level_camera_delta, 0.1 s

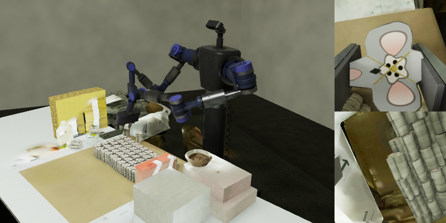R -276 773 2261, -1 100 1, -35 -2 94, 90. L -289 825 1890, -24 90 36, 84 0 55, 40. Camera 904, 0 34 94, 100 0 0

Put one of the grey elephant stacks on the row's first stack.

R499500497500500500500 L500485500499500500493
